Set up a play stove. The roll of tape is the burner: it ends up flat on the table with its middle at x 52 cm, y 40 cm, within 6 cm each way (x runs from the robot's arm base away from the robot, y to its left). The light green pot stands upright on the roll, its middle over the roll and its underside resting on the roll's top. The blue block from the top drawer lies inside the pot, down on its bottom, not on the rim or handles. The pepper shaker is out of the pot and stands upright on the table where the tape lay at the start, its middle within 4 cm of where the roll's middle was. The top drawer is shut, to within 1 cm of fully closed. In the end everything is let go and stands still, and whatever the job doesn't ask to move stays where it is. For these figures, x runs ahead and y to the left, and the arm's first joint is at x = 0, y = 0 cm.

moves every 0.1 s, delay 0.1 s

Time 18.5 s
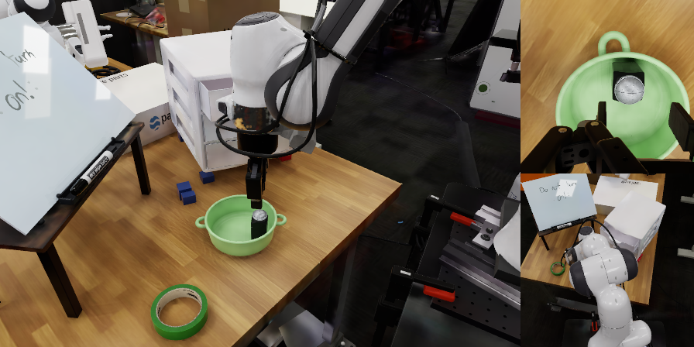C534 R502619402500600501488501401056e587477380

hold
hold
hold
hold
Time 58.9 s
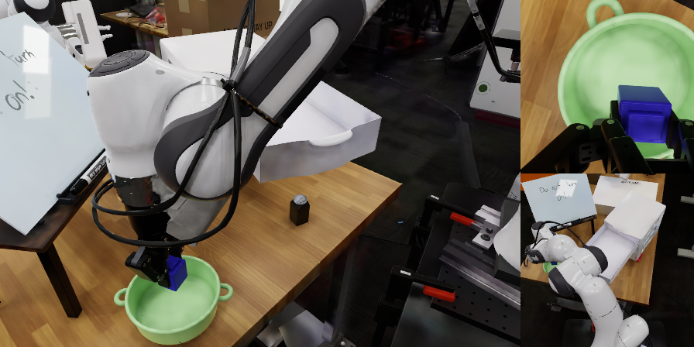C534 R467620354503600500463501407037e567494365

R492543495
R489539494
R488530495499500503490
R487522495499500503490
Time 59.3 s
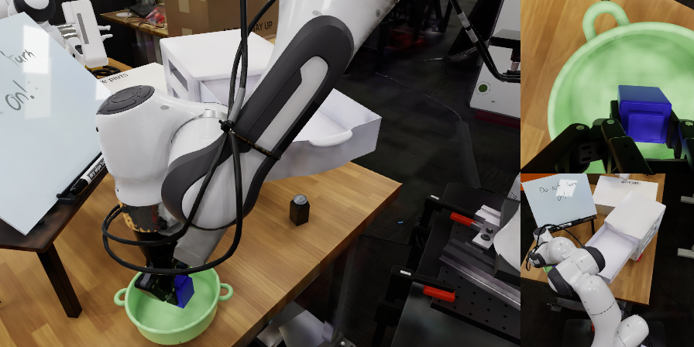C534 R468631353505600500463502407037e563499365

R488516496499500503490
R488512496499500503490
R490509496499500503490
R492507496499500503490
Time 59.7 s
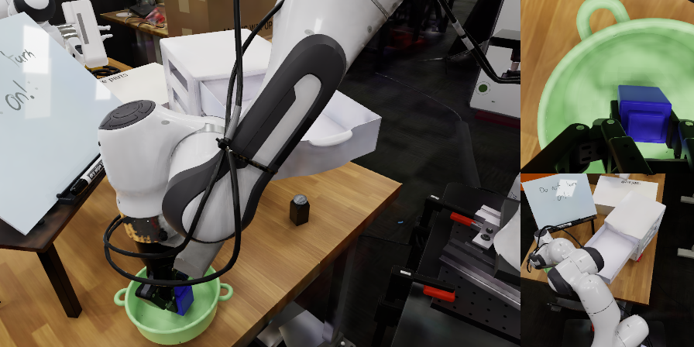C534 R468635353505600500463501407037e562502365

R493506497
R494506497
R495505497499500503530
R496505497499500503530
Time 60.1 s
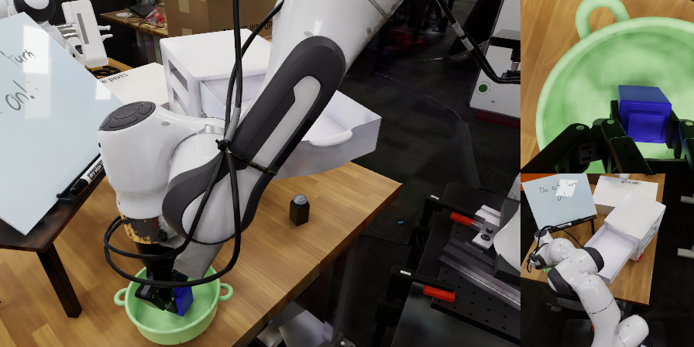C534 R467635353505600500463501407037e561502365

R496505497499500503530
R496505497499500502521
R497506497499500502511
R497506497
